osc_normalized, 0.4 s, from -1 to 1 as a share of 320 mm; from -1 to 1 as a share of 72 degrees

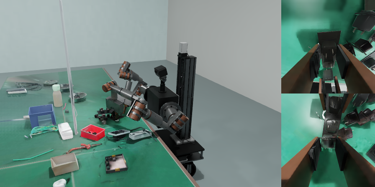R 462 109 49, 32 22 -92, 69 -72 7, 25. L 530 156 39, -4 -18 -98, 55 -82 13, 26. Base. Camera 875 1879 864, -29 -89 -34, -95 31 0

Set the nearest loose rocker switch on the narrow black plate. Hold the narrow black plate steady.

[0.006, 0.004, -0.021, 0.003, -0.002, 0.000, 0.41, 0.000, 0.000, 0.000, 0.000, 0.000, 0.000, 0.38, 0.000, 0.000, 0.000]
